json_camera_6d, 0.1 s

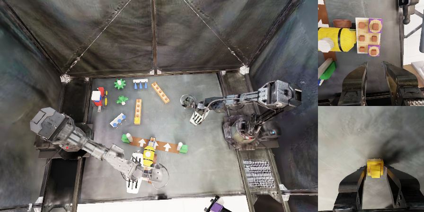R 228 83 1080, 0 42 91, 66 -69 31, 31. L -102 306 830, 1 42 91, -9 90 -42, 28. Camera 1033, 0 -42 -91
{"right": {"position": [0.228, 0.083, 1.080], "rotation": [-0.754, -0.596, 0.275, 0.657, -0.686, 0.314], "gripper": 0.031}, "left": {"position": [-0.102, 0.306, 0.830], "rotation": [0.996, 0.082, -0.044, -0.093, 0.902, -0.421], "gripper": 0.028}}

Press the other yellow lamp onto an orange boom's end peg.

{"right": {"position": [0.228, 0.083, 1.080], "rotation": [-0.755, -0.595, 0.274, 0.655, -0.687, 0.314], "gripper": 0.000}, "left": {"position": [-0.102, 0.306, 0.831], "rotation": [0.996, 0.082, -0.045, -0.093, 0.902, -0.421], "gripper": 0.029}}
